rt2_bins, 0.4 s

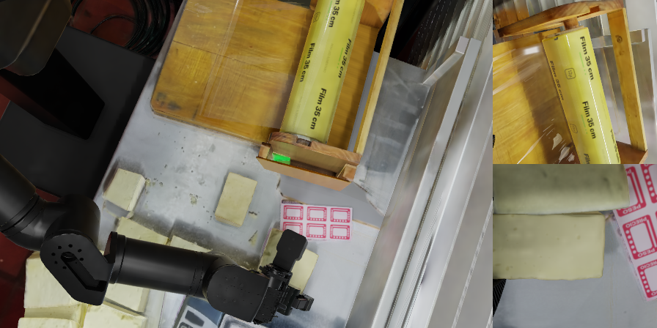R 623 -269 38, 25 8 -96, 97 -6 25, 58. L 263 331 255, 77 -23 -59, -28 -96 1, 95. Camera 509 -245 1235, -7 17 -98, 92 38 0

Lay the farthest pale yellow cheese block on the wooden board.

0 128 129 193 148 143 134 218 128 128 128 128 128 128 0
